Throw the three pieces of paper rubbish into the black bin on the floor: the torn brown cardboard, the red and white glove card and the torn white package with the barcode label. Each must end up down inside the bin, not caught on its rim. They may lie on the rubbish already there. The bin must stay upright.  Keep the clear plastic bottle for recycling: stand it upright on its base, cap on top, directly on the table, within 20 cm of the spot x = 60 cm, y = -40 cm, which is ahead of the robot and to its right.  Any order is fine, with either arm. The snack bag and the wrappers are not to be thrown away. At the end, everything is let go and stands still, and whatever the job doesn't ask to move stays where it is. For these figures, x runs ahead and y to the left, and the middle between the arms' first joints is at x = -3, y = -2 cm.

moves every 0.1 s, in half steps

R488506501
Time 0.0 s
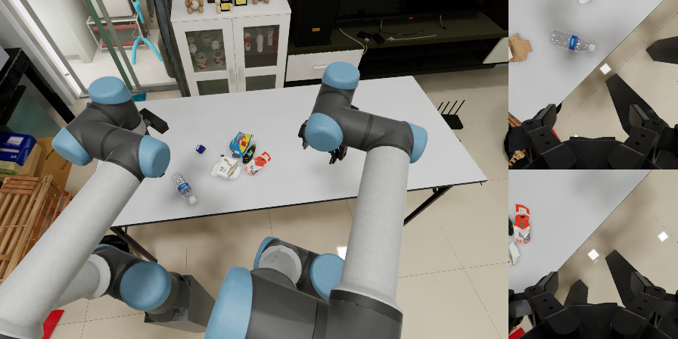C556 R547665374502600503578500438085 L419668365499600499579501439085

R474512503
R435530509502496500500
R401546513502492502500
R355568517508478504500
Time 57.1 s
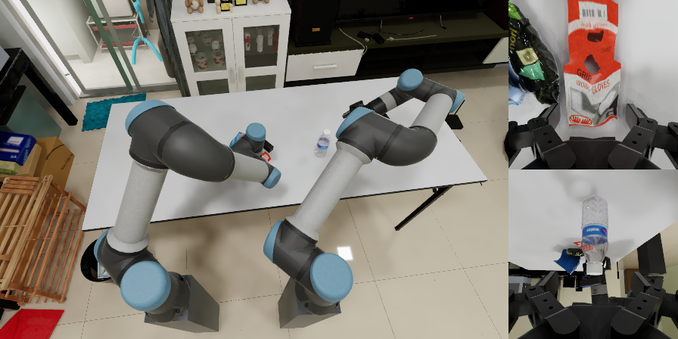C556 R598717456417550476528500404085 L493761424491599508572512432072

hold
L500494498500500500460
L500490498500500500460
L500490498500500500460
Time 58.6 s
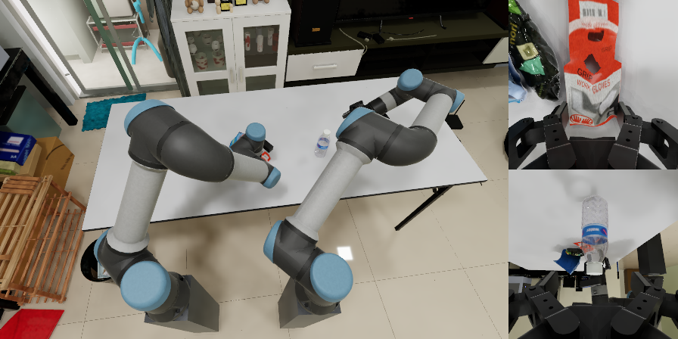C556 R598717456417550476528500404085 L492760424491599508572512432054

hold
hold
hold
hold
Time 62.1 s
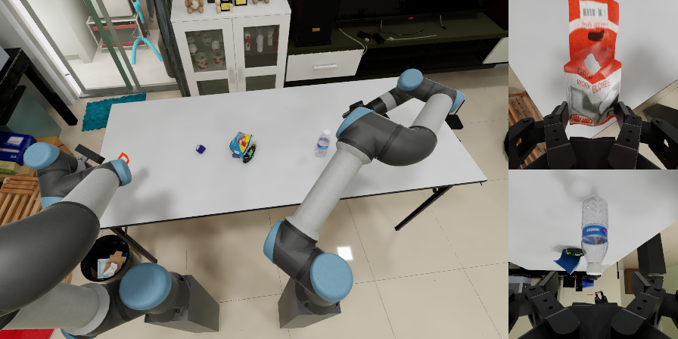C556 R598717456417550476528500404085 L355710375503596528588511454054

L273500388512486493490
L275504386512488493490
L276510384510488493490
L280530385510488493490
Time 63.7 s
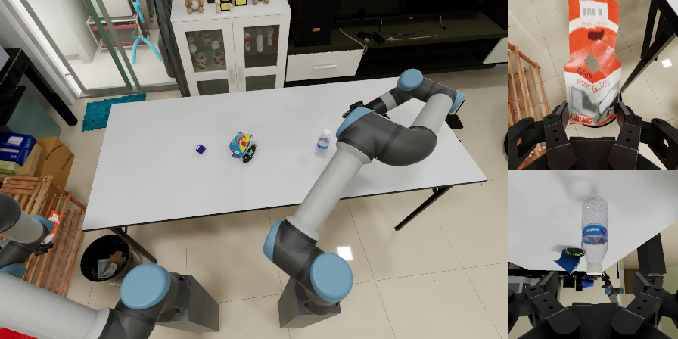C556 R598717456417550476528500404085 L282766338507588546596506474054

L491754490512488491490
L496754494510488491490
L500754496510488491490
L500756500510488493490
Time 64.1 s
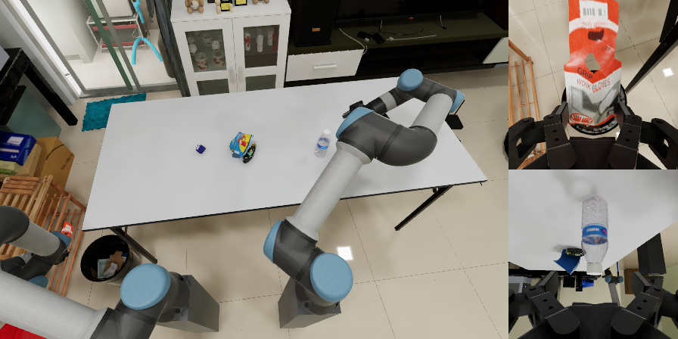C556 R598717456417550476528500404085 L280799338508586551598504479054

L502756504510488493490
L502756508508490494490
L501756510508490494490
L503756514506492494490
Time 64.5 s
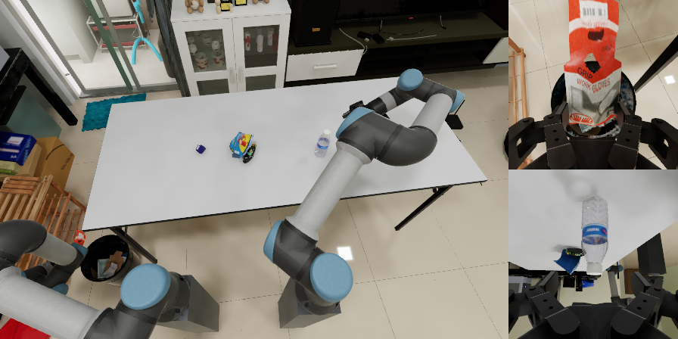C556 R598717456417550476528500404085 L280826339507584554599502483054

L503756516506492494490
L503748520504494496490
L503742524504496496490
L505710524
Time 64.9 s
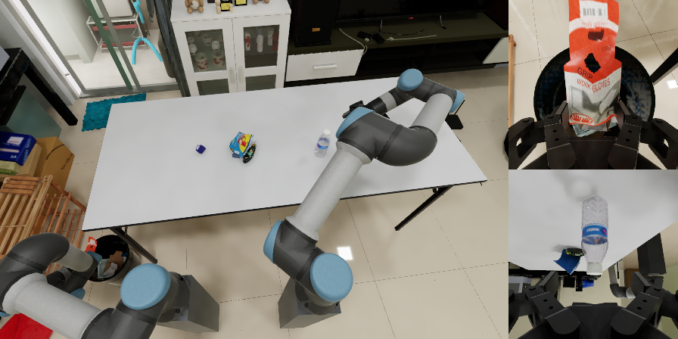C556 R598717456417550476528500404085 L279859342507582557599501487054

L505682522
L507638516
L507606512
L508576508
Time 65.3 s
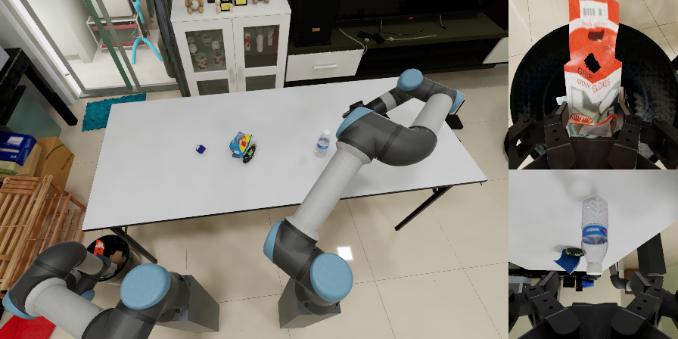C556 R598717456417550476528500404085 L279876344507582557599500487054

L506556506
L506538504
L506524500
L506516500
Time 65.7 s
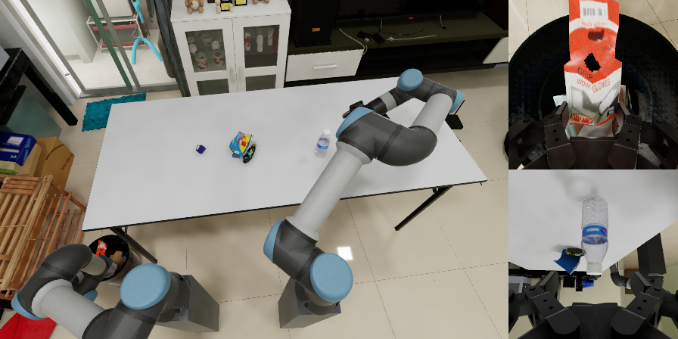C556 R598717456417550476528500404085 L279881345507582557599500487054

L506512498
L506510498
L508508498
L508508498
L508506498
L508506498
L506506496
L506506496
L506506496
L506506496
L506506496
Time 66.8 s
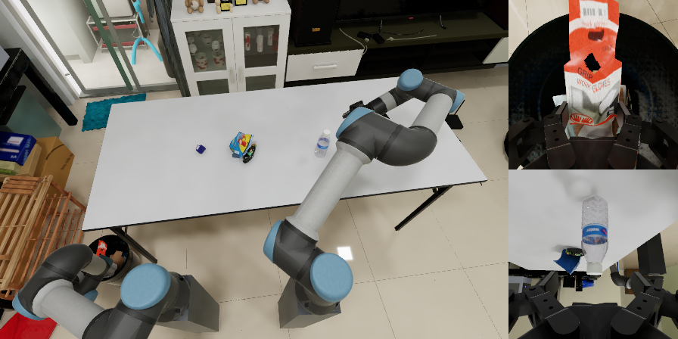C556 R598717456417550476528500404085 L279881345507582557599500487054

L506506496500500500531
L506506498500500500531
L504504498500500500531
L502502498500500500531
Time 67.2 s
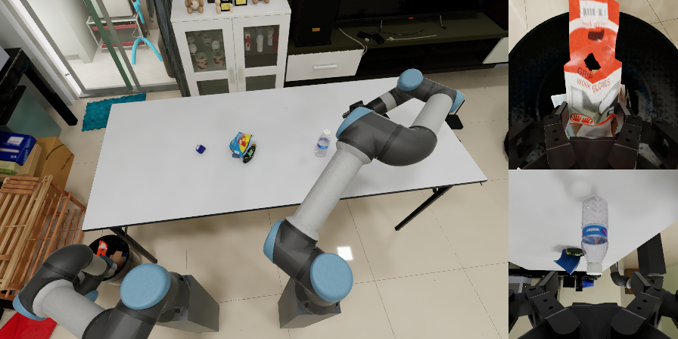C556 R598717456417550476528500404085 L279882345508582557599500487054

L500490492500500500531
L499480484500500500516
L496450464
L489418445
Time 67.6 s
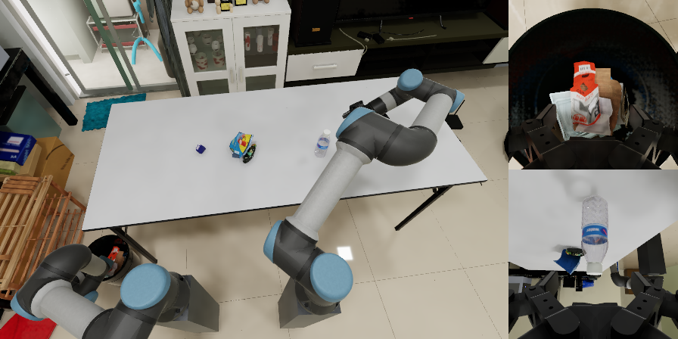C556 R598717456417550476528500404085 L280880343508582557599499487085

L484386425
L481360409
L480364411
L482372417
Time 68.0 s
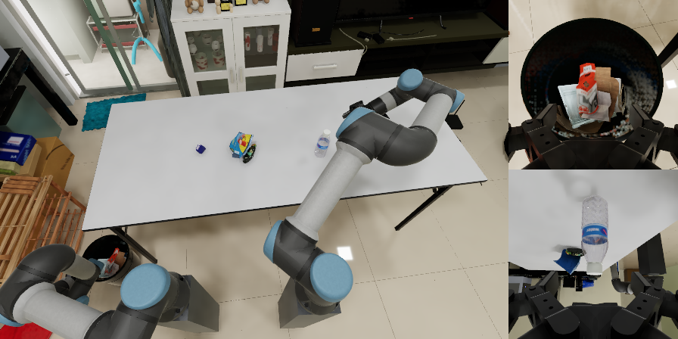C556 R598717456417550476528500404085 L279866333508582557599499487085

L485396433
L489418447
L490440463
L491456476
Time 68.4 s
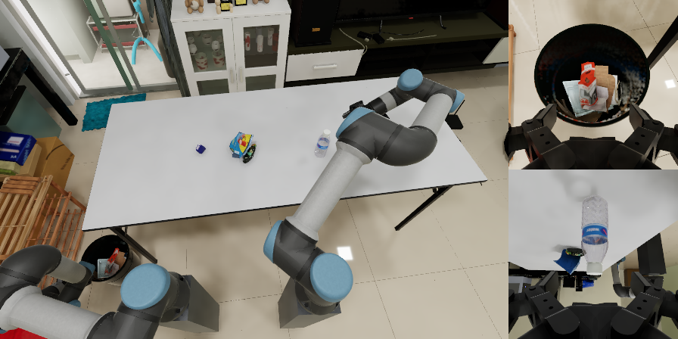C556 R598717456417550476528500404085 L278857326508582557599499487085

L491470486
L492480492
L492486496
L492490498
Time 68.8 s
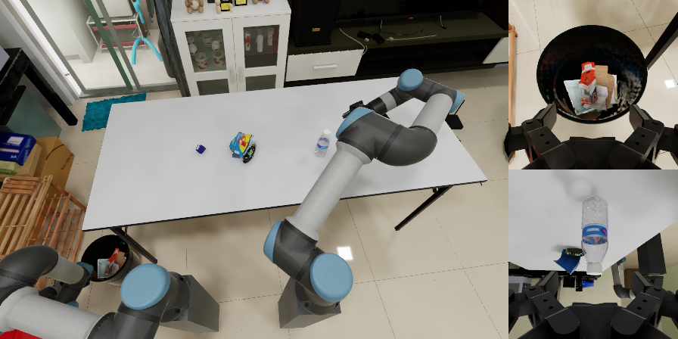C556 R598717456417550476528500404085 L278855325508582557599499487085

L492492498
L492492498
L492492500
L492492500
L494492500
L494494500
L496494500
L496496500
L496496500
L496496500
L496496500
L496496500
L496496500
L496496500
L496496502
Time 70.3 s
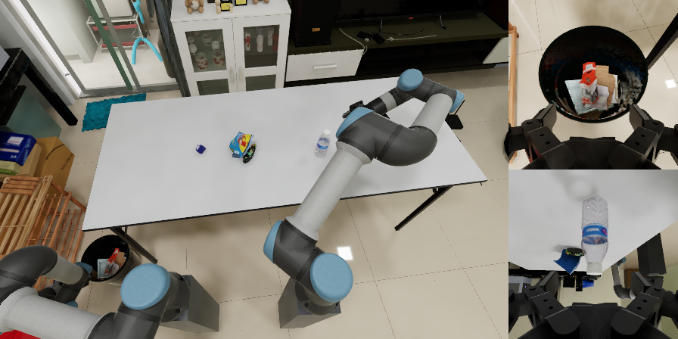C556 R598717456417550476528500404085 L277854325508582557599500487085

L498498502
hold
hold
hold
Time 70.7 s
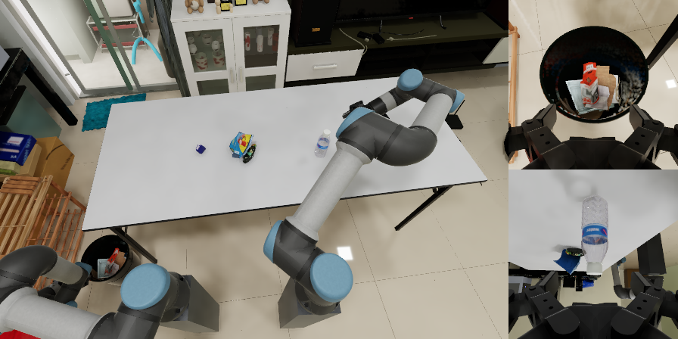C556 R598717456417550476528500404085 L277853325508582557599500487085

hold
hold
hold
hold
